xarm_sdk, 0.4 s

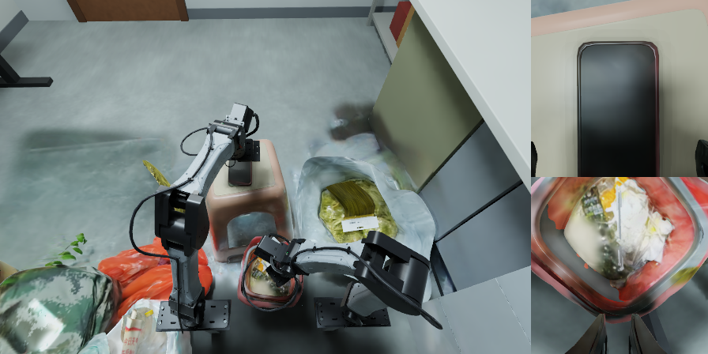R 124 -31 390, 13 9 -99, 60 -80 0, 17. L 459 103 571, 44 2 -90, 2 -100 -2, 98. Camera -107 20 1297, 55 -1 -84, -2 -100 0
right.set_servo_cartesian([124.4, -31.2, 390.4, 179.9, -9.2, 37.1])
right.set_gripper_position(146)
left.set_servo_cartesian([458.8, 103.4, 571.2, -178.8, -25.9, 0.5])
left.set_gripper_position(844)

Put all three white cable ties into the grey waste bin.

right.set_servo_cartesian([124.5, -31.3, 390.4, 179.9, -9.2, 37.1])
right.set_gripper_position(150)
left.set_servo_cartesian([456.9, 106.5, 585.1, -178.7, -27.6, 1.0])
left.set_gripper_position(850)
